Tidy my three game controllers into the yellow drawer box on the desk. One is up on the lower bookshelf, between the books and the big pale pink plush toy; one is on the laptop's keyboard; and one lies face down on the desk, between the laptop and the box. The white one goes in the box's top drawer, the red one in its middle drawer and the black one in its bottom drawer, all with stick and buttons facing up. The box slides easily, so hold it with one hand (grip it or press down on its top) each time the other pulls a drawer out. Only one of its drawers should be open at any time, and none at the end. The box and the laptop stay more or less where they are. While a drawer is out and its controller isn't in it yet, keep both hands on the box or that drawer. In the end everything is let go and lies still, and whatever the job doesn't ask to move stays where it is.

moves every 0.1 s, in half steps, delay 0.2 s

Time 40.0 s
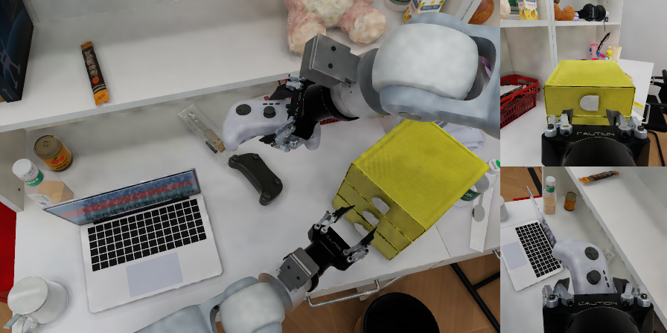C562 R510639343452581534524475594073e624554276 L560683318572532562566499425056e424669231

R548502485499514496490
R562508484498518498490e518478451
R571508482500520498490e518474440
R551504488501514496490
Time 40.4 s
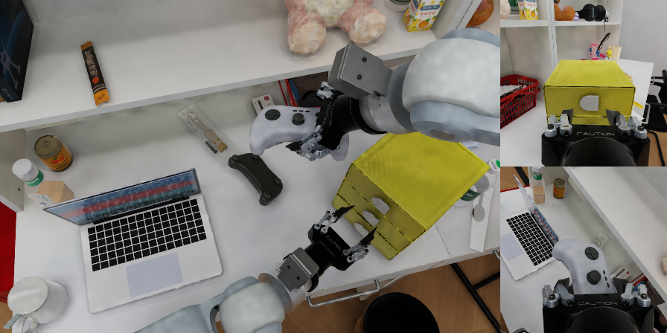C562 R522639340459583538534475591073e628550268 L560683318572532562566499425056e424669231

R549510489500514498490
R561516492502520498490e511484455
R570522488502522498490e509478447
R549512491502514498490
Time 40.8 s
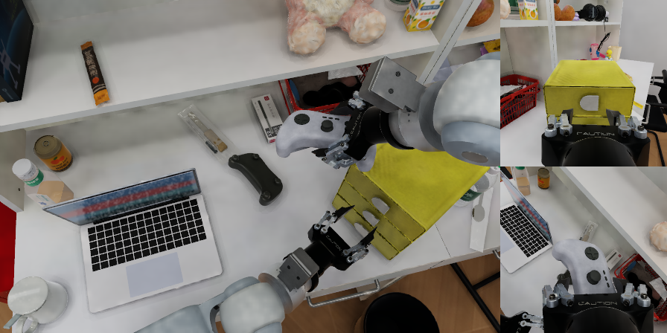C562 R534641338465583543545474586073e632547260 L560683318572532562566499425056e424669231

R546518493502516500490
R558522497504520503490e501484464
R567532491502522502490e496478458
R550520496502516500490
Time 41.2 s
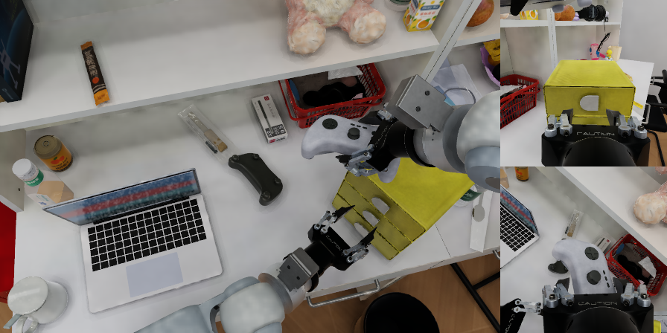C562 R545645337471582549556473579073e634545253 L560683318572532562566499425056e424669231

R546524497504516501490
R553530502505522503490e501494484
R562542498503524505490e502498488
R543526498504514503490
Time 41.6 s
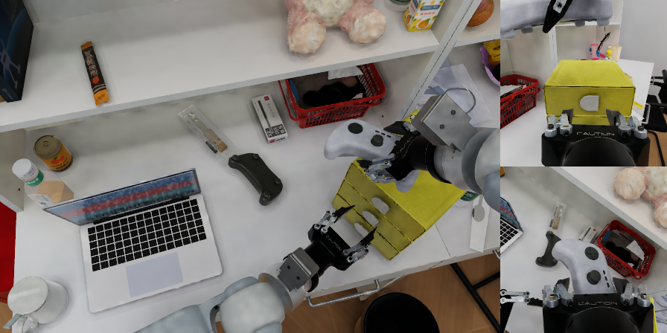C562 R556650338477580555566471569073e634543248 L560683318572532562566499425056e424669231

R539528498503514505490
R546530505505520505490
R549538502503520505490
R537534499503514505490
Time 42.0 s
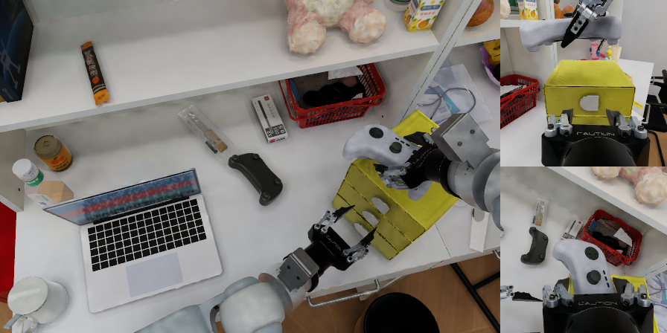C562 R566656339482578561576471559072e636544247 L560683318572532562566499425056e424669231

R519520496502508502490
R515516495500506502490
R518514500502508502490e522524504
R520516500502508502490e525528505
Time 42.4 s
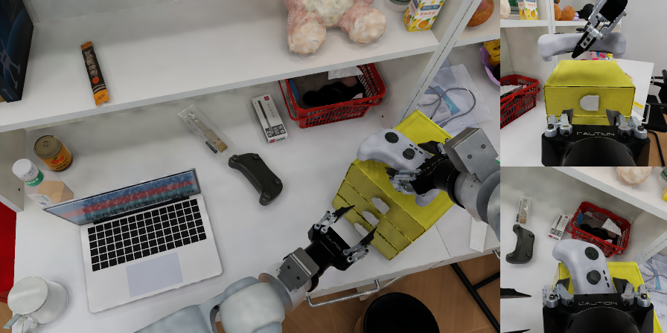C562 R572661339486576564581472551072e639548248 L560683318572532562566499425056e424669231

R513514498502506502490
R512510500
R511512498500504502490
R511510498502506502490e520524504
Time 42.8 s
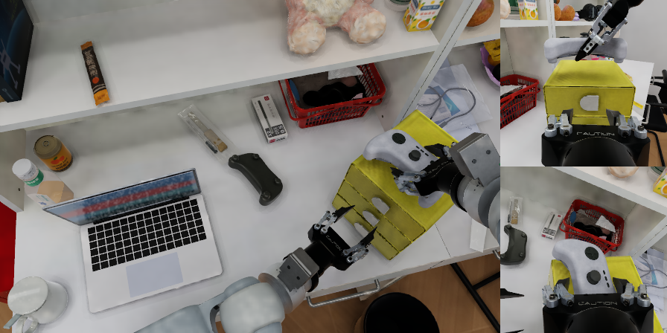C562 R576664340489575565584472546072e643551249 L560683318572532562566499425056e424669231

R510510500502506502490e522528502
R505508497
hold
hold
